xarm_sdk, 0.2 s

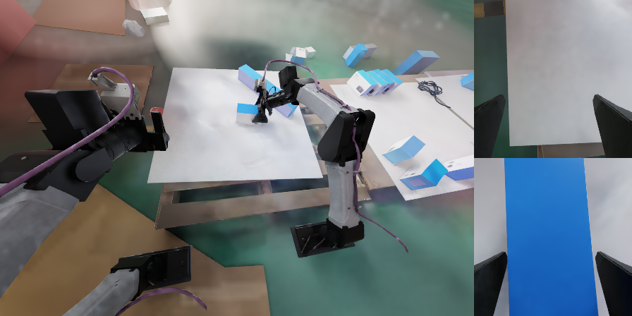R 561 -134 52, 22 79 -57, 96 -28 -1, 86. L 378 261 187, 79 -11 -60, -14 -99 0, 87. Camera 113 57 557, 39 -12 -91, -14 -99 7
right.set_servo_cartesian([561.0, -133.5, 51.7, -178.7, -55.3, 72.8])
right.set_gripper_position(839)
left.set_servo_cartesian([377.9, 260.5, 187.1, -179.9, -52.9, -8.2])
left.set_gripper_position(848)

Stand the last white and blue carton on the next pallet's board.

right.set_servo_cartesian([560.9, -133.4, 51.5, -178.6, -55.4, 72.7])
right.set_gripper_position(455)
left.set_servo_cartesian([378.0, 260.3, 187.1, -179.8, -52.9, -8.2])
left.set_gripper_position(850)
